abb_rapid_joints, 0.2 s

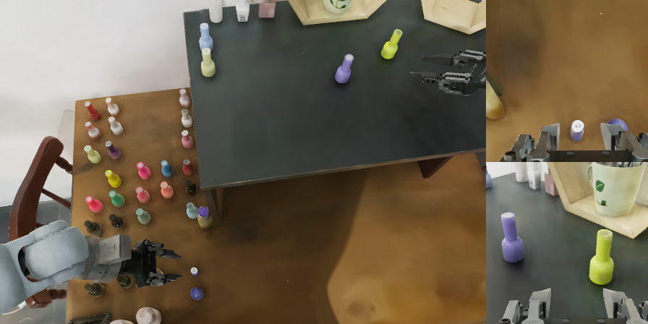R joints -113 -12 65 73 78 -7 -55, 574 -454 357, 64 61 -47, 69 -73 0, 49. L joints -34 -20 103 -125 -47 21 29, 287 102 112, 0 -57 -82, -100 0 0, 39. Camera 114 -19 995, 42 -6 -91, -14 -99 0
T_ROB_R: MoveAbsJ [-112.8,-11.8,64.9,73.3,77.7,-7.2,-54.6], vmax, fine, tool0;
T_ROB_R: g_MoveTo 48.7;
T_ROB_L: MoveAbsJ [-33.6,-19.5,103.2,-124.6,-47.0,21.5,29.1], vmax, fine, tool0;
T_ROB_L: g_MoveTo 39.5;

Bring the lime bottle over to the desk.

T_ROB_R: MoveAbsJ [-114.5,-13.7,65.0,70.8,79.4,-5.8,-55.2], vmax, fine, tool0;
T_ROB_R: g_MoveTo 50.1;
T_ROB_L: g_MoveTo 40.2;
